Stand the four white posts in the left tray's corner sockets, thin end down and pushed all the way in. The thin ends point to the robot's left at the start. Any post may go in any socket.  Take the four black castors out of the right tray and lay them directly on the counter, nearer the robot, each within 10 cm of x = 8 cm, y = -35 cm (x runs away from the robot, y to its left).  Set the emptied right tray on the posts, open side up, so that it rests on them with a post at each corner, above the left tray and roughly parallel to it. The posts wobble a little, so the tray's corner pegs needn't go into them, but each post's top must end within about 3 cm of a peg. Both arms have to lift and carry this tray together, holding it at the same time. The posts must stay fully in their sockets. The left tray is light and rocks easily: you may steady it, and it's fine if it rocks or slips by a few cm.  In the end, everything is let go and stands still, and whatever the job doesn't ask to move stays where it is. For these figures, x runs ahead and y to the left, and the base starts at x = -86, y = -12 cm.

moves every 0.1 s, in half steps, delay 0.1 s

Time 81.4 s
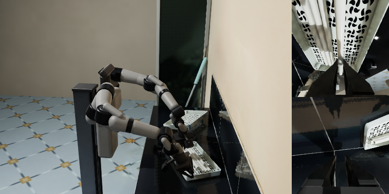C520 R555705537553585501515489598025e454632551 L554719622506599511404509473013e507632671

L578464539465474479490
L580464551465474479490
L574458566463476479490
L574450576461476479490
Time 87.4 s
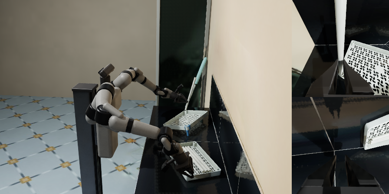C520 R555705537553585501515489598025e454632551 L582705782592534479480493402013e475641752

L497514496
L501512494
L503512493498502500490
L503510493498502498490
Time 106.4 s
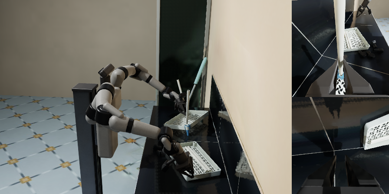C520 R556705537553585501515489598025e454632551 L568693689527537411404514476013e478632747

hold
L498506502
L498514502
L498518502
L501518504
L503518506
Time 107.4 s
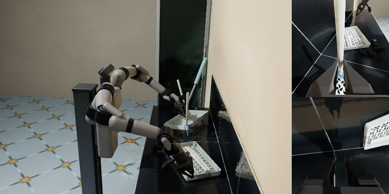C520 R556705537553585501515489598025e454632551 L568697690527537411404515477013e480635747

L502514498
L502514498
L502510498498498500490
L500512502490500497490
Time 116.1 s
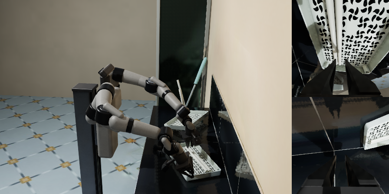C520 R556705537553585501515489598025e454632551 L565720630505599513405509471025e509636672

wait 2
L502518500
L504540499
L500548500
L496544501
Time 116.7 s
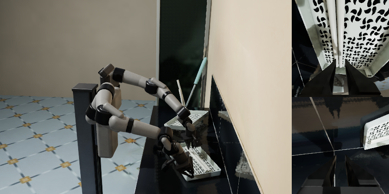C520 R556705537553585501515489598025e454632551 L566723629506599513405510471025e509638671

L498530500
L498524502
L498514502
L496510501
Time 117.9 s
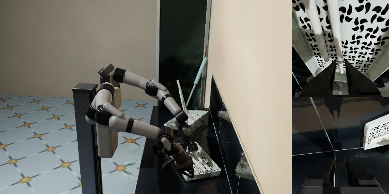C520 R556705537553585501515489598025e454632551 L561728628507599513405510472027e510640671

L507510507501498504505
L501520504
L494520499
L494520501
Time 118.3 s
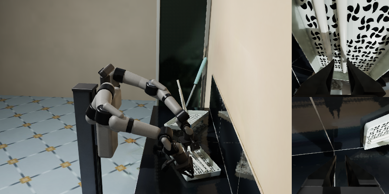C520 R556705537553585501515489598025e454632551 L563728629506599513405510470034e509640671

L498510502
L498506502e497496492
L498504502500500500467
L500500500500500500467
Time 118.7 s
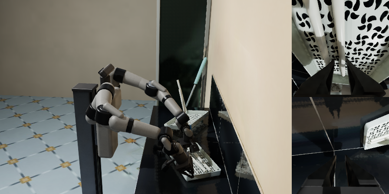C520 R556705537553585501515489598025e454632551 L562730629505599513405508471026e509641670

L500500500
L500500500500500500506
L500500500500500500506
L500500500500500500505
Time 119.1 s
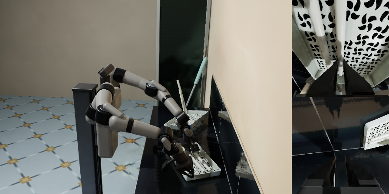C520 R556705537553585501515489598025e454632551 L563730629505599513405509471015e509640670

hold
hold
hold
L500500500500500500483
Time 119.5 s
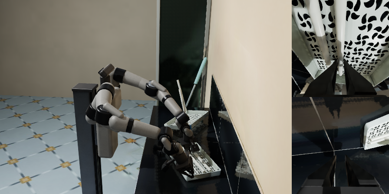C520 R556705537553585501515489598025e454632551 L563730629505599513405509471018e509640670

L500498500500500500483
L500498500500500500488
L500498500500500500488
L500500500500500500488
L500488500
L500474500
L498448500
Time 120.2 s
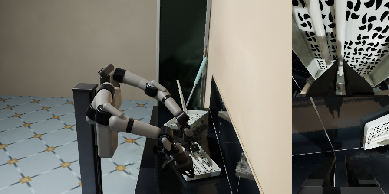C520 R556705537553585501515489598025e454632551 L563730629506599513405509471014e509640670

L498428502
L499448504
L499480504
L493500505
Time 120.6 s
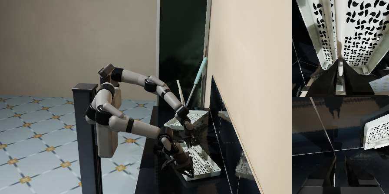C520 R556705537553585501515489598025e454632551 L564719628508599513405511472014e508634671

L490502503
L490502503
L490502503
L490500503
L492500503
L493500505
L493500505
L493502505
L492500503
L492500503
L492500503
L493500505
L493502505
L492502503
L492500503
L492500503
L493502505
L493502505
L492500503
L492500503
L493500505
L492502503
L502496500485502496490
L514490496468506490490
L525480506459512484490
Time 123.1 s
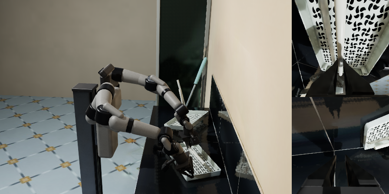C520 R555705537553585501515489598025e454632551 L563719626510599505404511474014e509633676

L527478522459512484490
L514470530461522483490
L507462537465530481490
L487464565483540478490
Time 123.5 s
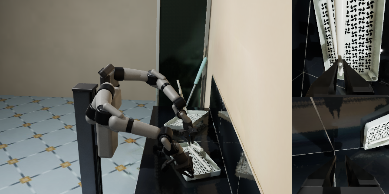C520 R555705537553585501515489598025e454632551 L566714626520594473402516485014e509630699

L471462581495546480490
L450472598496536486490
L441480612492522489490
L444492629481502497490e406486621
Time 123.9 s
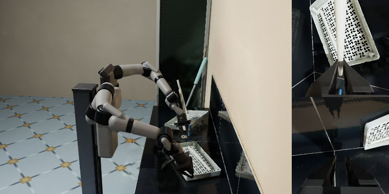C520 R555705537553585501515489598025e454632551 L558709642522589459405528511014e498622719

L454490630470490500490e396502618
L463488635462482503490
L457494638460478506490
L458492631458478506490
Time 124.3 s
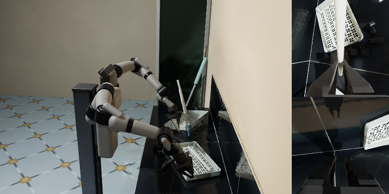C520 R555705537553585501515489598025e454632551 L549706666525577441405531500014e478621740

L459486623458480506490
L463486619459480510490
L465488618461480510490
L463488610463482507490
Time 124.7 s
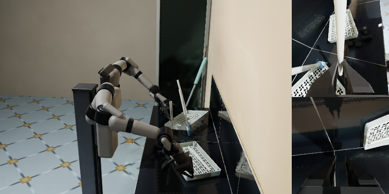C520 R555705537553585501515489598025e454632551 L542701689532556424406525478014e460622749

L462488602465484507490
L470496585471488506490
L474504572477490505490
L481518539487496506490
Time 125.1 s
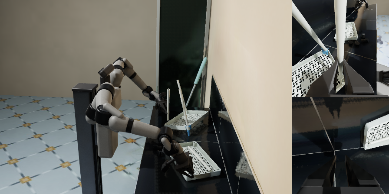C520 R555705537553585501515489598025e454632551 L538698709540538417408515463014e455623750

L486530516497500505490
L492520501
L493508497
hold
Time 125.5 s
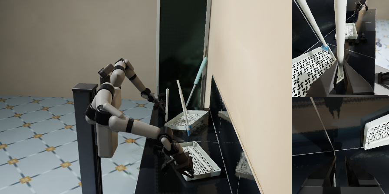C520 R555705537553585501515489598025e454632551 L536701712540536416409512461014e457625751

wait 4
L494508501498502502490
L494516499
L492518499499502504490
L496518499
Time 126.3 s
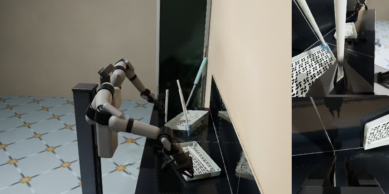C520 R555705537553585501515489598025e454632551 L535704713540535415408511462014e458625751

L499516504
L500512502
L502508500
L502508500
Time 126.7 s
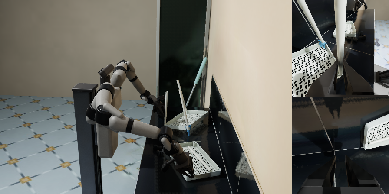C520 R555705537553585501515489598025e454632551 L534707713538536415408510463014e460627751

L504508499
L506508497
L505510495500500500490
L504510497498500500490
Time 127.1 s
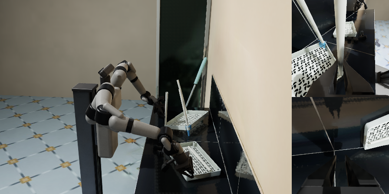C520 R555705537553585501515489598025e454632551 L535708713539535415408511463014e461628751

L500510502490502497490
L499504506483502494490
L493508509477504493490
L492510511473504492490
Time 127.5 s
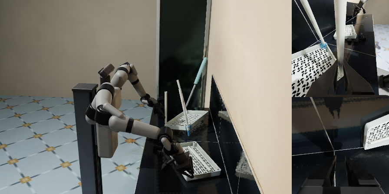C520 R555705537553585501515489598025e454632551 L535708714539525412408511462014e465633752

L490514512472504490490
L489514510477504491490
L491514507481502495490
L493512505483502496490
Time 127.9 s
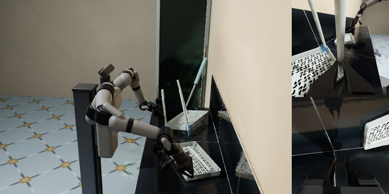C520 R555705537553585501515489598025e454632551 L534710717539506408408512462014e470643752

L493512505485504494490
L493512505485504494490
L495512505485502496490
L494512501490502499490
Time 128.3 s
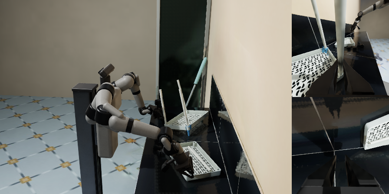C520 R555705537553585501515489598025e454632551 L533711719537494407408513462014e472650753

L493510497
L500500500500500500490
hold
hold
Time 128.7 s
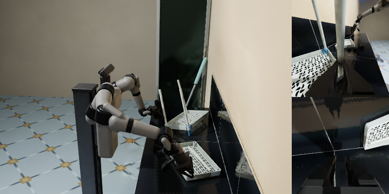C520 R555705537553585501515489598025e454632551 L534711719537491407408514462013e472652753

hold
L500500500500500500524
L500500500500500500524
L500500500500500500520
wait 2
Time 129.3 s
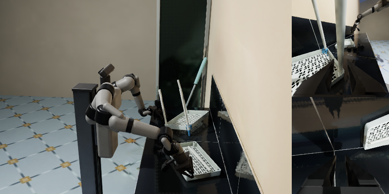C520 R555705537553585501515489598025e454632551 L533711719537491408408514462036e472652753

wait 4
L493500519
L485502538
L501498536507502503500
L519494521511506508500
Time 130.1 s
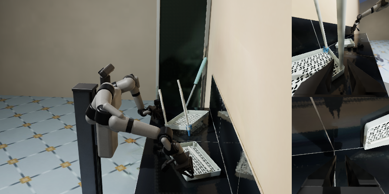C520 R555705537553585501515489598025e454632551 L532712723537492407408514463036e471653754

L557480506518506510500
L578472495523508509500e508470501
L587468487523510507500e510474501
L582472492523508509500
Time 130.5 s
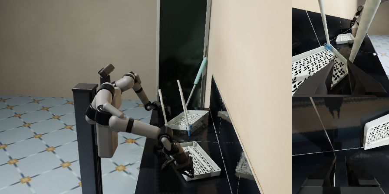C520 R556705537553585501515489598025e454632551 L543709724531507405405513470036e473649753

L577482487529508516500
L592464477528508512500
L605442471529510508500
L601448469532510512500
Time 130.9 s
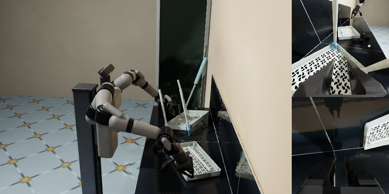C520 R556705537553585501515489598025e454632551 L559706721522529407402507479036e478645751

L599446456536510513500
L599440443536510515500
L595430428536508513490
L587430415536508513490
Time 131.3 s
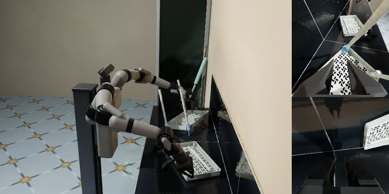C520 R556705537553585501515489598025e454632551 L578698713512555417401500485034e488640744

L570436399538504515494e558470439
L561436386536500513500e555468432
L537458374533494507500
L522478368531488506500
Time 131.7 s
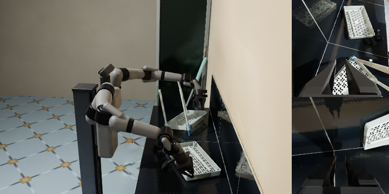C520 R556705537553585501515489598025e454632551 L592688694506576435401494485025e499635732

L506508374530484500500
L495526378530482496500
L478552386530482496500
L473564393531484493500
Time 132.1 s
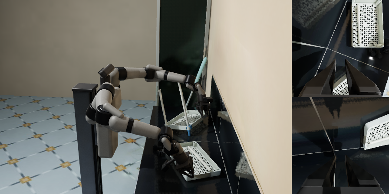C520 R556705537553585501515489598025e454632551 L593692670513588454404499471025e504631721

L464572400533488493500
L458574403536490495500e535540432
L446564405540494498500e534540414
L436560406543498502500
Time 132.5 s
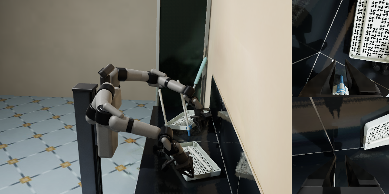C520 R556705537553585501515489598025e454632551 L586707652520596479408511463025e510635707

L437536410543502502500
L442516417541504502500
L450508434535504503500
L457502441527504504500
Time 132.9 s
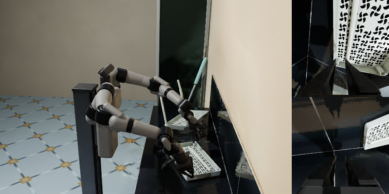C520 R556705537553585501515489598025e454632551 L574716636517598508407519468025e513640686

L478514473514502502500
L497526496
L506520513e497500492
L505508509e497492492
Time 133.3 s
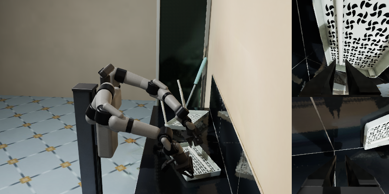C520 R555705537553585501515489598025e454632551 L569720630516598516406520471025e511641674

L504492501
L505486493
L504490497
L504492497
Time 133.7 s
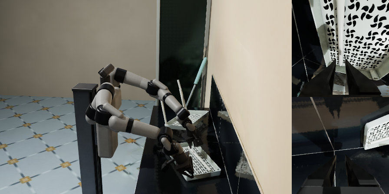C520 R555705537553585501515489598025e454632551 L569721631515597517406519471025e511641674

L504492497
L504492499
L504492499
L504492499
L504492499
L504492499
L504492499
L504490499
L504490501
L504492501
L504492499
L504492499
L504490499
L506492501
L504492501
L504492501
L504492499
L504492499
L504492501
L510502497501500496500
L515512494501498494500
L514522496
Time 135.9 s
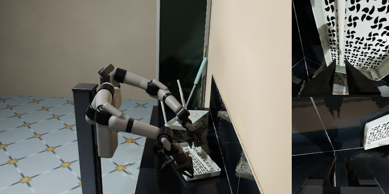C520 R555705537553585501515489598025e454632551 L571721631517597517407521471025e511641673

L506532501
L507526505e496506488
L507518505e496500488
L505510503
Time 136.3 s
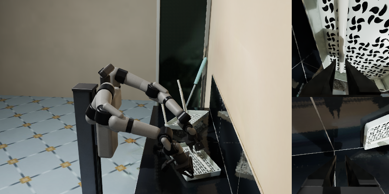C520 R555705537553585501515489598025e454632551 L572728631517597517407521470025e511644671

L506502499
L506500501
L504498501
L504498501502500498475
